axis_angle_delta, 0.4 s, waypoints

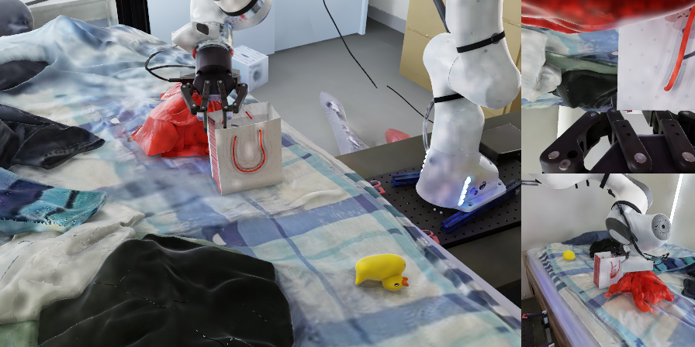R 586 -40 148, 29 79 -54, -94 34 0, 33. Camera 921 942 735, -33 -76 -56, -92 40 1

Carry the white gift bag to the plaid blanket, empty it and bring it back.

position: -0.1 -0.3 2.3; rotation: 0.07 -0.15 -0.99 0.6; gripper: 3.7
